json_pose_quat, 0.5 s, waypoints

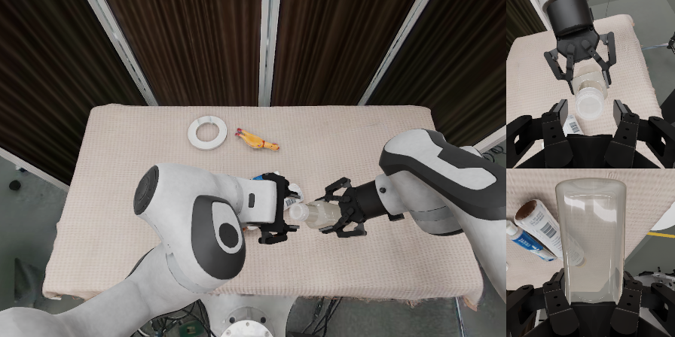R 396 -138 163, -19 68 -71, -96 -27 0, 56. L 371 -54 254, 19 -68 -71, -98 -6 -20, 54. Camera 199 15 841, 40 4 -91, 13 -99 1
{"right": {"position": [0.396, -0.138, 0.163], "rotation": [0.231, -0.737, 0.558, 0.304], "gripper": 0.056}, "left": {"position": [0.371, -0.054, 0.254], "rotation": [0.183, 0.649, -0.659, 0.333], "gripper": 0.054}}

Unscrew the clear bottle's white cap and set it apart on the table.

{"right": {"rotation": [0.230, -0.737, 0.558, 0.304], "gripper": 0.016}, "left": {"position": [0.372, -0.055, 0.253], "gripper": 0.000}}
